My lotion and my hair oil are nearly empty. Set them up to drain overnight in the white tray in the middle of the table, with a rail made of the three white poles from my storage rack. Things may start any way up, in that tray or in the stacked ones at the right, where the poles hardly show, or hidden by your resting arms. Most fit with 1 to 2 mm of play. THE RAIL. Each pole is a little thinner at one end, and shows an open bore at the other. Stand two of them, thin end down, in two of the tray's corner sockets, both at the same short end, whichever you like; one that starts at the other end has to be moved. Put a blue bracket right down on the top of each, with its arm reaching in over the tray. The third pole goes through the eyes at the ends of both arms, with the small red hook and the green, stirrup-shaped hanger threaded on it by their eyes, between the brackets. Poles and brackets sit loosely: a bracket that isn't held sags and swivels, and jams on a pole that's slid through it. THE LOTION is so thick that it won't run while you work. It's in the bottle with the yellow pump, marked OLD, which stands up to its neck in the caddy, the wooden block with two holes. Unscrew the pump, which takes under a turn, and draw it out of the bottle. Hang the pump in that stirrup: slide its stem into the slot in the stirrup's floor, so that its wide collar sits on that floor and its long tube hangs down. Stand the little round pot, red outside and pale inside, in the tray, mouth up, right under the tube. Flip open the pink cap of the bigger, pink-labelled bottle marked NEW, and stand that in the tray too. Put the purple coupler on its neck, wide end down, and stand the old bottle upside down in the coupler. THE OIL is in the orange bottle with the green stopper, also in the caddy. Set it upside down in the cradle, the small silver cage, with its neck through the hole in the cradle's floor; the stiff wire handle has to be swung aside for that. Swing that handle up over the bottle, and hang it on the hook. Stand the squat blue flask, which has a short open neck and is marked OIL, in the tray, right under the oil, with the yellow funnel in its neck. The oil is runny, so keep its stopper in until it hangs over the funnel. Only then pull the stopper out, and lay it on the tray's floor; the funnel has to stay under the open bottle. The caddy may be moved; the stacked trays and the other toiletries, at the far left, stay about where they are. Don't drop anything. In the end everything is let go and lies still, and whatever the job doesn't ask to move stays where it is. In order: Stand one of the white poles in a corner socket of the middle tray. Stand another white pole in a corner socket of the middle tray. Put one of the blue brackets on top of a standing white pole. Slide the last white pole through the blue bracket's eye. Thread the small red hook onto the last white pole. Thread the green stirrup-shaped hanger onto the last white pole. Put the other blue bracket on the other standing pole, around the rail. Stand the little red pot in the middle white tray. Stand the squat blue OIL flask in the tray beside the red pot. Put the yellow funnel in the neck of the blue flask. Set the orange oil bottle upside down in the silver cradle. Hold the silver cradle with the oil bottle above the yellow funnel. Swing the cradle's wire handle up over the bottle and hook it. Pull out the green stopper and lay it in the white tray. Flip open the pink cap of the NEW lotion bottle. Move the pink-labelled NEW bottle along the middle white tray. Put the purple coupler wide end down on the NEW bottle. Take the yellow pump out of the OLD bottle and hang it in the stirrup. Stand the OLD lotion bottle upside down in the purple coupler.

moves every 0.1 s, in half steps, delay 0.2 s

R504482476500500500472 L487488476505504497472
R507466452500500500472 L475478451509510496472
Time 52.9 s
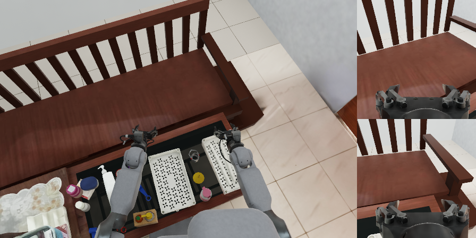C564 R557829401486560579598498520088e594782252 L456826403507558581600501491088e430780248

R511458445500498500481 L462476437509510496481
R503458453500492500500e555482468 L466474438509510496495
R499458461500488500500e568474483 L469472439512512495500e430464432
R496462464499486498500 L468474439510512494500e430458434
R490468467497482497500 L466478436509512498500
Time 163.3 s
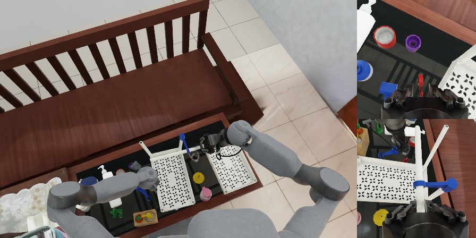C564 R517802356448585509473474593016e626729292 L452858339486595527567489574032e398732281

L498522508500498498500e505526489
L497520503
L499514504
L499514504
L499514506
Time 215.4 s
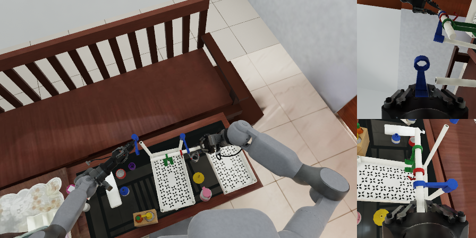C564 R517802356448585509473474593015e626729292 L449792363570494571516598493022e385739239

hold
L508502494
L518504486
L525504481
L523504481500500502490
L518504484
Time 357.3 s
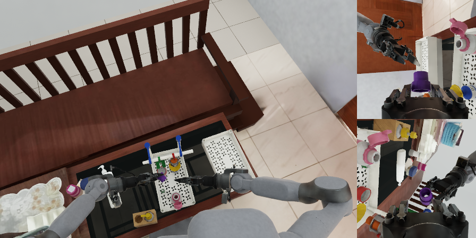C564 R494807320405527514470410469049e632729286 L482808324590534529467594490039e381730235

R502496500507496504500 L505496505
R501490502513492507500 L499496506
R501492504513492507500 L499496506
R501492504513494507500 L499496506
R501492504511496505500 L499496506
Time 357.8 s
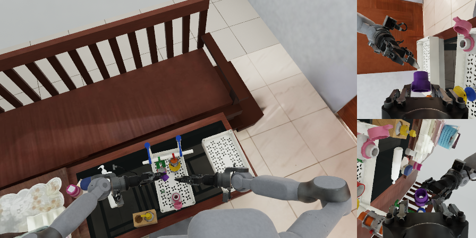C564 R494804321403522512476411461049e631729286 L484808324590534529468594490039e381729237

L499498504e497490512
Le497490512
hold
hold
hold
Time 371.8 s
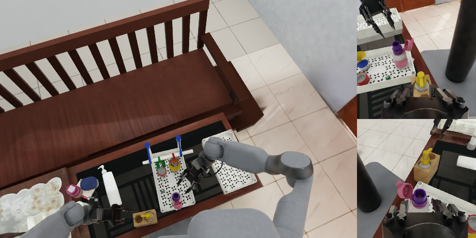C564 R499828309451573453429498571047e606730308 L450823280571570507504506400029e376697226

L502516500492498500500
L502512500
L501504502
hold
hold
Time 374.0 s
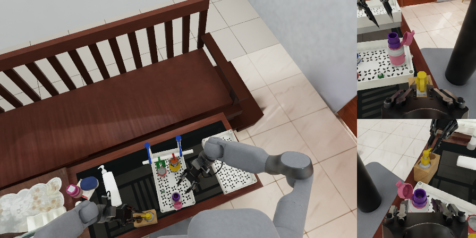C564 R499828309451573453429498571047e606730308 L459837281570571504506499400009e376710232

L503500497500500498493
L500500498500500500493
hold
hold
hold
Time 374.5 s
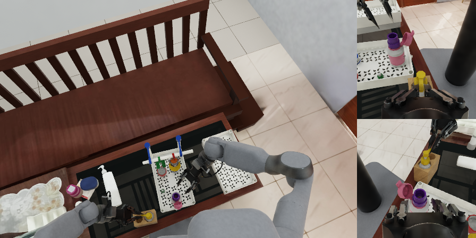C564 R499828309451573453429498571047e605730308 L459836281570571504506499400008e376709231

hold
R496494499488508499515 L500470500
R494488501476514498515 L500440500
R497496503482512498510 L501446504
R499496506482514498500 L503446505
R496488501474516498500 L504434501
R497496503482512498500 L501448506
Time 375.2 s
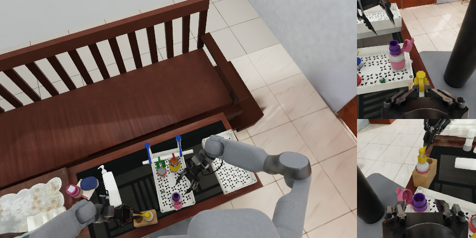C564 R498826309448567448435508576061e604732308 L459827280570571504506499400009e376703229

R497496503482512498500 L503448505500500498493
R494488499474516496500 L501434504497498497493
R498496501482512498500 L500448508
R498494501482512498500 L499448514493492494493
R496488501474516498500 L499436514484484488493
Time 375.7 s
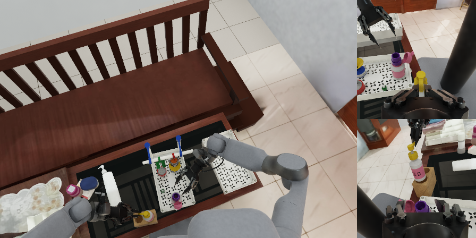C564 R496822309442557442446526580061e603735307 L459812281571571503507498400009e377692224

R498494501482512498500 L492452517489488493493
R498498501482512498500 L494452517488488491493
R493488502476516498500 L495438519481482485493
R498496501482512498500 L487456520488486491493
R498494501480512497500 L487456520487486493493
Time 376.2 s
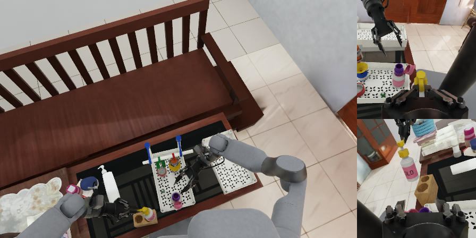C564 R494818309435545439456544579061e603738306 L459796284578562503519480404009e378687221

R496488501474516498500 L491438520480482487493
R498496500482512498500 L491452520488486491493
R500496500482512498500e502500499 L489454518488486491492
R497488503474516498500e503502497 L491438518480482487492
R501498502483512496500 L489454518485486492492
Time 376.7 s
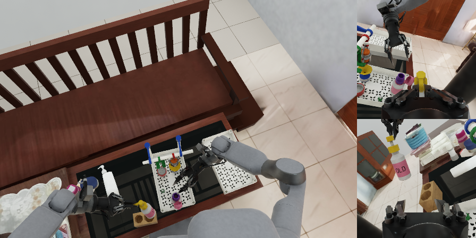C564 R493815309429536439464557574061e603741304 L458785287583556505528467410009e379683218

R500498502483512496500 L491454518486486490492
R496490501474516496500 L491438518481482485492
R500494500480512497500 L488454518488486491492e508476494
R500496502480512497500 L489454518486484490492e507474496
R495488503474518498500 L491440518477480486492
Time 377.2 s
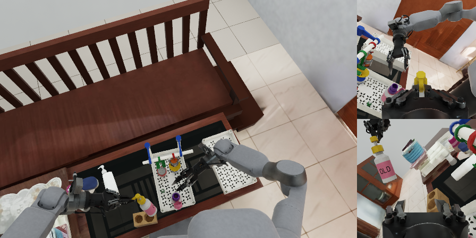C564 R491812309423525442475573564061e605742302 L456769292588547509536449422009e381678215

R500498500482512498500 L490462514487488493492
R500496498482512498500 L492474515488486491492
R493486502474516498500 L493468519479480485492
R497488497468518496500 L489478522475478484492
R494488499468520496500 L489492522475476484492
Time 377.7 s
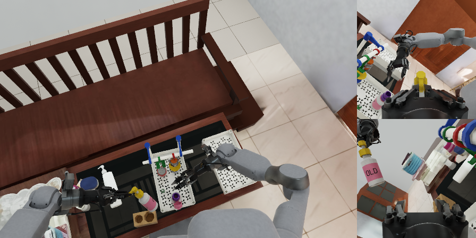C564 R489808310415514449484585550061e608745298 L455758297591538516539432438009e382675214

R495486497470520497500 L489508520476476482492
R495486497470518497500 L489518518474478481492
R495486497469518499500e521494489 L489532520473478483492
R495486497469518499500e521490491 L490538522475478484492
R497490495468516494500 L491548518474478481492
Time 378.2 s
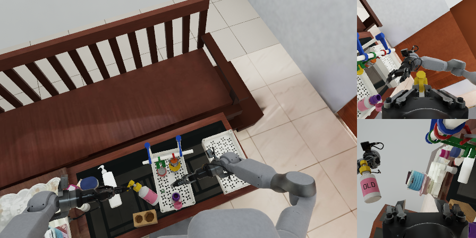C564 R487803311407502463492597525061e614747292 L453759303592528528537414464009e381677216

R495486497468518496500 L491554518474476481492
R493486494470518497500 L489560518473476483492
R494486492470518497500e523484489 L491558518473478483492
R493482494467518498500e522480495 L491558518474478481492
R494486492468516496500 L491558518474478481492
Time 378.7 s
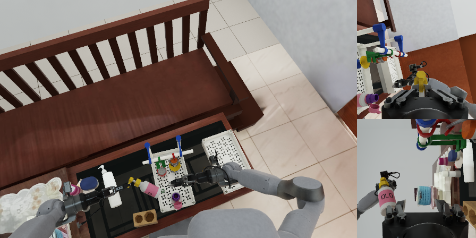C564 R485800312403497478497600500061e619746288 L451770309589522540528405490009e378684221

R495486495472516497500 L490560516475478484492
R496488493474516498500 L492552517479480485492
R497492495482512498500 L494538509484488490492
R497492495486508499500e507484504 L496530507485490492492
R498494500486508499500e504482509 L493526511488488491492
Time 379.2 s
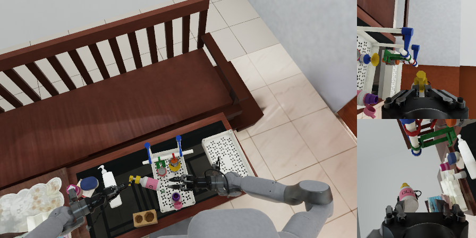C564 R483795312400496495497596473061e624743285 L449784314583518552512402515009e377694225

R499496496488506497500 L497524505490492491492
R501498496490506498500 L497522505491494494492
R500498498490504500500 L496518507493494496492
R500500498492504498500 L497514503493494496492
R499498498486508497500 L498508501
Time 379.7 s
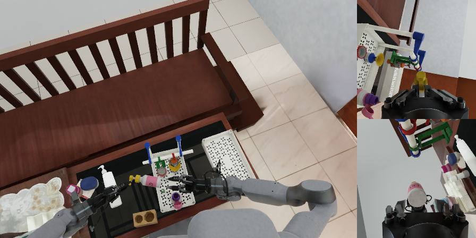C564 R482793312400496502495593463061e626741285 L447790317580518557505403524009e376698227

R497492497478512497500 L500504500
R496492493480512499500
R499496494490506500500
R501502494
R502504500
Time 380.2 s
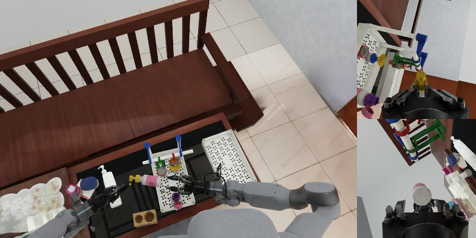C564 R481791312401498510493588452061e627740284 L447791317580519558504403526009e376699227

R502504500
R502504500
R502504500
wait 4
R481504504500500502500
R466506506501500504500
R462502505
R472504506501500504500e481532495
R476502505e484532488
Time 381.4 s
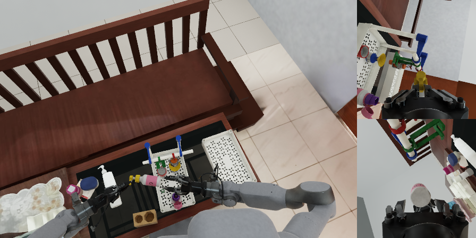C564 R477792313401497510492587452061e625743285 L447791317580518558503404526009e376699227

R479504501
R482498500
R484498500
R485500501
R483500502e493522486
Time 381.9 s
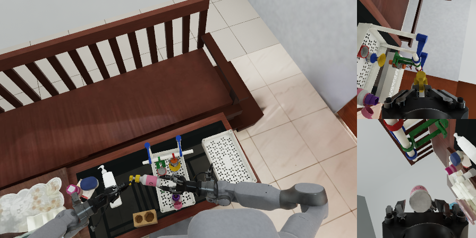C564 R472793314401495510491587452061e621748284 L447791317580518558503404526009e376699227

R487500501e496524483
R494498499500500502460
R496498499500500500460
R497498497500500500460
R497498497500500500460
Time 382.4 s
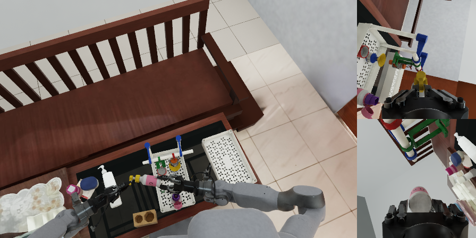C564 R470793314401495511491587452048e620751282 L447791317580519558503404526009e376699227

R499498498500500502460
R499498498500500502460
hold
hold
hold
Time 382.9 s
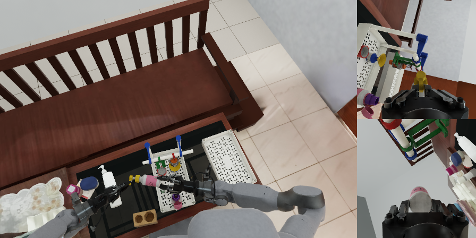C564 R469793314401495511490587452046e620751282 L447791317579519558503404526009e376699227

hold
R498498500547500493490
R498498500594502488490
R498498500606504487490
R498498500606504487490 L500500500
R498498500604504486490e499504496
R499498498604502486490e499506494 L500498500
R500498498604504486490
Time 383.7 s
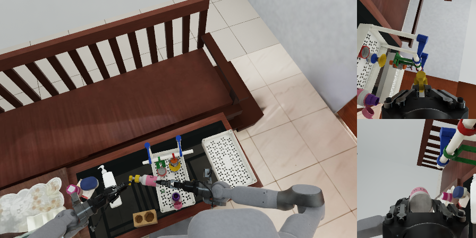C564 R469793314401498511502593536046e620750284 L446791317579519558504404526009e376699227

R500498498604504486490
R499500498604504486490
R498500500604502486490 L500498500
R498500500604502486490e502516482
R498500500606504487490e506526468 L500498500
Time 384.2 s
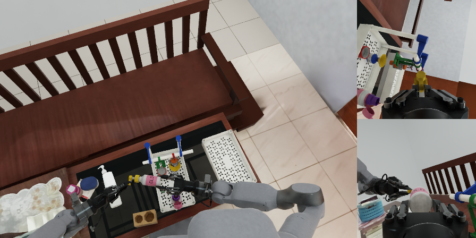C564 R469794314401500513513518598046e619750284 L446791317579519558504404526009e376699227

R500500498610506486490
R500500498617506485490
R502498500621504484490 L502498500
R502498500623504485490 L502496500
R502498500623504485490e503508488 L504496501
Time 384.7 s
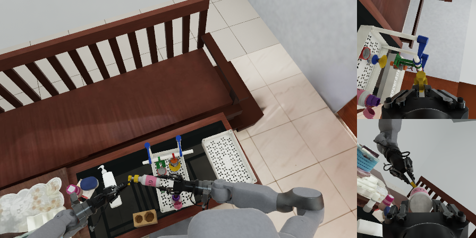C564 R469794314401499516511423563046e620753281 L445791317579519558504404526008e376699227

R500498500619504486490e502506490
R500498500612504486490 L502498499
R500498500606504487490
R500498500600504487490
R500498498592504487490 L502500499
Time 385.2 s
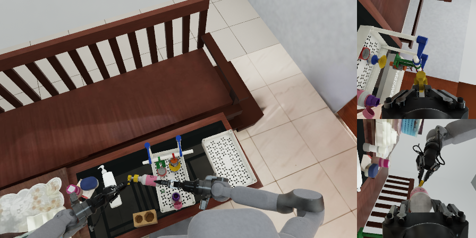C564 R469794315401495516499405469046e620753280 L445791317579519558504404526008e376699227

R500498498592502487490
R500498500592502487490 L500500498
R498498500592502487490
R498498500592504487490e501510488
R498498500591504489490e503518478
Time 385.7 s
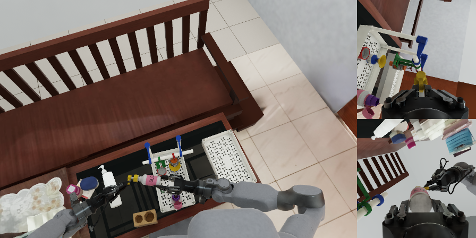C564 R470793315401493514489467406046e620751283 L445791317579519558504404526008e376699227

R499498498591504489490
R498498500551502494490 L500500500
R499496498509500498490
hold
hold
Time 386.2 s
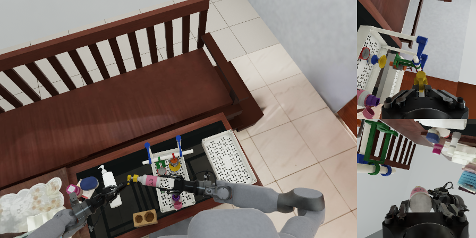C564 R469793315401494512486533407046e620752280 L445791317579519558504404526008e376699227

R504498499
R511498498
R511498498
R513498499
R515500499 L493500502
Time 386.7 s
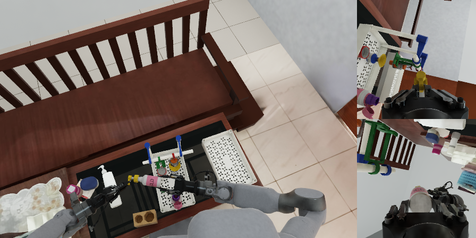C564 R470793314401494512486533407046e621752280 L446791317580518557503404526008e376699227

R513500499 L493502502
R506500499 L496502501
R504502499 L496502501
L496502501
hold
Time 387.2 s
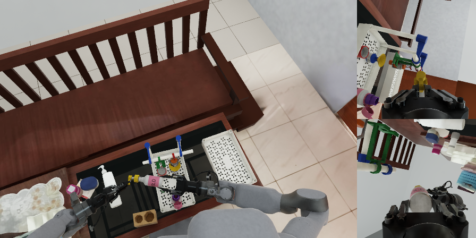C564 R473793314401494512486533407046e623750279 L445791317580518558503404526009e376699227

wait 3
R526500496
R549502493
R534502496453498507490
R509502498406496512490
R498498500391496515490e500508492
R500500502385496515490e501516480
R500498500385496517490
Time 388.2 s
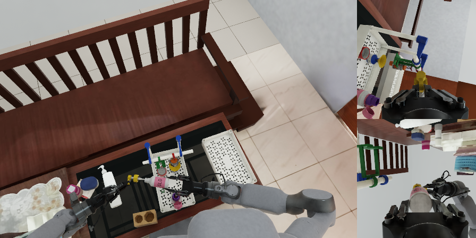C564 R479793313401494514488482402046e626748278 L445791317579519558503404526009e376699227

R502498500389496516490
R500500502393496515490
R500500502393496515490
R500500502396496514490
R500500500396496514490
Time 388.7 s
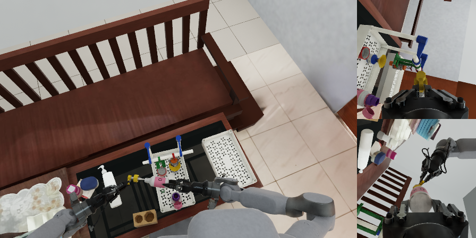C564 R479794314401495516500405469046e627750275 L445791317580518558503404526009e376699227

R523502497440498508490
R547504495487500501490
R559506496
R554504490
R554504488
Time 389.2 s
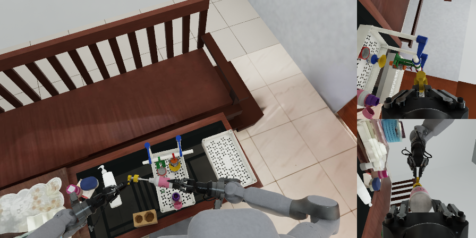C564 R485794313402497517506401514046e630748272 L445791317580519558503404526009e376699227

R556504491
R560492490 L510494502503500513493
R564480489 L521488507506502524493
R551480492 L524478510505502520493
R551480492 L527478509505502522493
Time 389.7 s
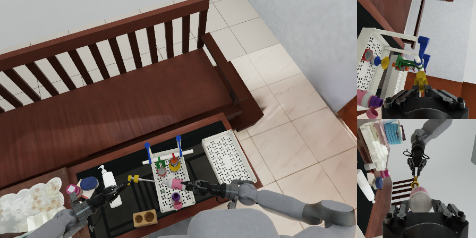C564 R502793311402497517506401515046e638739266 L446791317577525558513404525009e376695226

R558474491 L527480509506502526493
R553480494 L525478508507502520493
R551478494 L527480507507502520493
R560474492 L527482507506502526493
R554480497 L527478509505504522493
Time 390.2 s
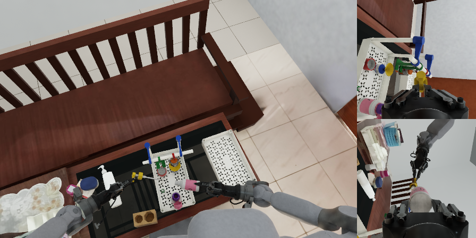C564 R515788309402497517506401515046e645730260 L451788319572537559531407521009e378687223

R551478494 L529482509505504522493
R558474491 L526488510508502527493
R553480494 L527486507507502520493
R525490500 L532492506506502524493
R504496501 L533498510507502532493
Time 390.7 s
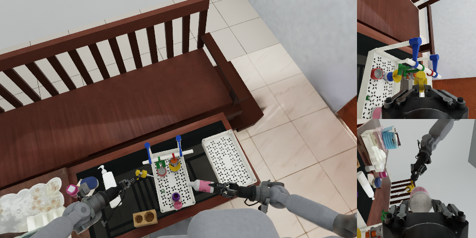C564 R531782306402497517506401515046e649720253 L457786322562551560553417516009e379682220

L543498510508504533493
L542504512508506533493
L543514510508504533493
L542518514510504533493
L545530509507504532493
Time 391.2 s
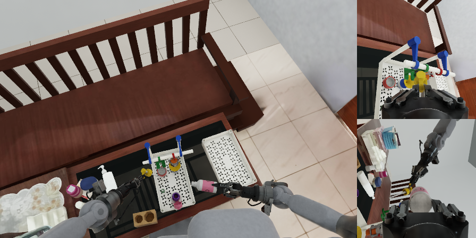C564 R531781306402497517506401515046e650718252 L462789324545564562576436511008e378687222

L543536508507504532493
L545542509509504531493
L543550508507502531493
L533534500503502515493
L526530502503502515493
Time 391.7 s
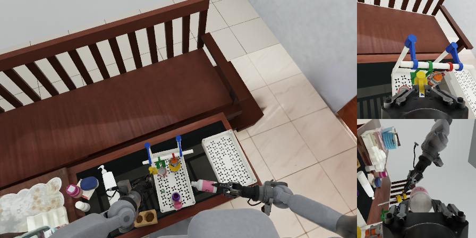C564 R531781306402497517506401515046e650718252 L470800328521571567594467505008e378714234

L515536508505500524493
L528536503502502519493
L514522501500502510493
L512518503502502509493
L507518506503500511493e520544509
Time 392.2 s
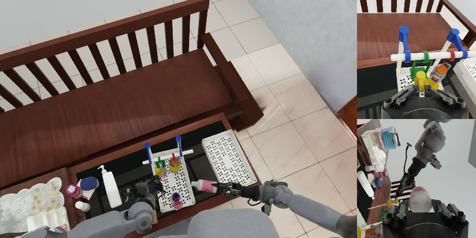C564 R531781306402497517506401515046e650718252 L475807329512572569598481503008e383734242

L514520501502500511493
L508516502502500509493
Re500494510 L510516502500500508493
Re500494510 L506518501500500508493
L510514502502502507493
